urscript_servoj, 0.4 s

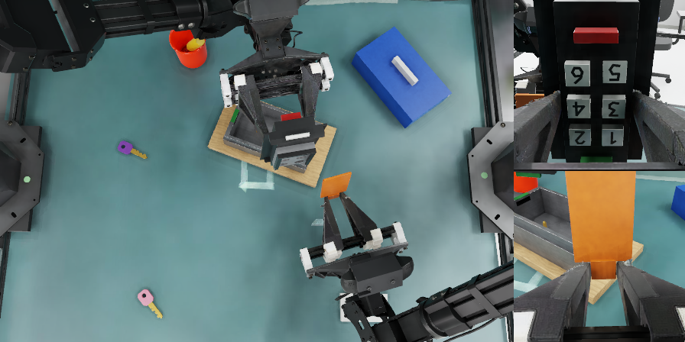R joints 41 32 24 -64 97 148, -48 -122 85, 95 26 -16, 27 -96 3, 17. L joints 26 43 -17 -87 105 115, 26 -44 195, -98 -20 8, -19 98 4, 48. Camera -149 -7 769, 21 1 -98, 0 -100 -1
servoj([0.7173, 0.5554, 0.4246, -1.1224, 1.6847, 2.5777]) # right
rq_move(189) # right
servoj([0.4597, 0.7556, -0.2886, -1.5232, 1.8368, 2.0051]) # left
rq_move(70) # left

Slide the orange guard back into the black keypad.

servoj([0.7127, 0.6136, 0.4289, -1.2190, 1.7591, 2.6629]) # right
rq_move(255) # right
servoj([0.4424, 0.9062, -0.6212, -1.5793, 1.8086, 1.8427]) # left
rq_move(241) # left
